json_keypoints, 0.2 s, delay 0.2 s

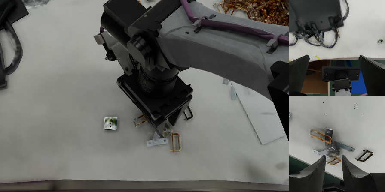R 203 -22 21, -12 11 -99, 63 -76 -16, 28. L 270 305 306, 44 0 -90, 2 -100 1, 87. Camera 0 -2 703, 35 2 -94, 0 -100 -2
{"right": {"points": [217.0, -35.3, 138.9, 187.6, -3.6, 24.5, 217.5, -40.0, 16.7]}, "left": {"points": [216.9, 304.9, 414.0, 271.3, 251.5, 307.0, 268.8, 358.4, 305.9]}}

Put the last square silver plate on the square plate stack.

{"right": {"points": [218.0, -36.2, 136.8, 189.1, -4.8, 22.2, 219.1, -39.8, 14.6]}, "left": {"points": [216.9, 304.9, 414.1, 271.3, 251.5, 307.1, 268.9, 358.5, 306.0]}}
